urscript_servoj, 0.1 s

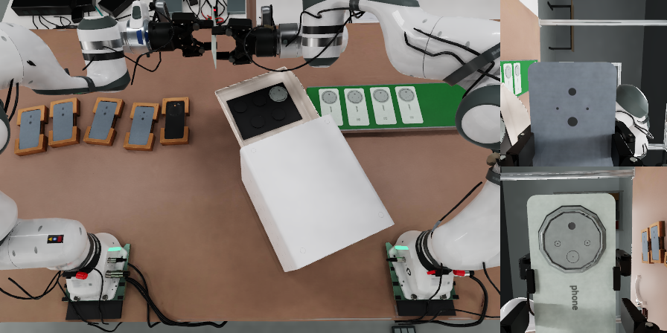R joints 10 32 36 -94 100 132 -42, 525 111 400, -1 100 0, -1 0 -100, 88. L joints 2 15 -21 -115 -97 108 41, 555 112 400, 2 -100 0, 0 0 100, 73. Camera -76 3 1047, 35 2 -94, -1 -100 -2
servoj([0.1667, 0.5539, 0.6246, -1.6480, 1.7406, 2.3110, -0.7302]) # right
rq_move(5) # right
servoj([0.0339, 0.2554, -0.3620, -2.0155, -1.7002, 1.8764, 0.7189]) # left
rq_move(46) # left

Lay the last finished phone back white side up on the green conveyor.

rq_move(69) # right
servoj([0.0339, 0.2555, -0.3620, -2.0154, -1.7005, 1.8775, 0.7189]) # left
rq_move(77) # left
